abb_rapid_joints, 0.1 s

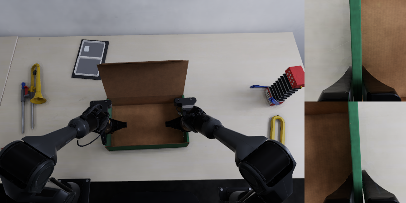R joints 38 106 -53 -12 34 43, 280 -112 43, 21 1 -98, 10 -100 1, 8. L joints -27 97 -41 6 34 -37, 248 195 43, 13 2 -99, 10 -100 -1, 8. Camera 9 -2 911, 39 3 -92, 5 -100 -1
T_ROB_R: MoveAbsJ [38.5,105.6,-53.5,-11.7,34.3,42.8], vmax, fine, tool0;
T_ROB_R: g_MoveTo 8.4;
T_ROB_L: MoveAbsJ [-26.5,96.5,-40.9,5.7,34.3,-36.6], vmax, fine, tool0;
T_ROB_L: g_MoveTo 8.3;

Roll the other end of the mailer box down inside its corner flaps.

T_ROB_R: g_MoveTo 0.0;
T_ROB_L: MoveAbsJ [-26.5,96.7,-41.5,5.1,34.5,-36.4], vmax, fine, tool0;
T_ROB_L: g_MoveTo 0.3;
